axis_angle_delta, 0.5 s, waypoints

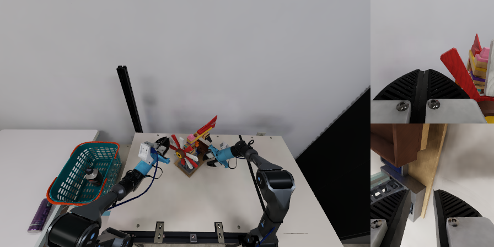R 389 -113 53, 16 62 -77, -41 -67 -62, 29. L 381 114 257, 86 -51 7, -51 -85 11, 0. Camera -87 36 853, 70 -2 -71, 1 -100 3

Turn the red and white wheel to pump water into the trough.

right position: 0.0 0.0 0.0; gripper: 2.9
left position: -1.0 -3.5 3.7; rotation: -0.62 -0.38 -0.68 6.6
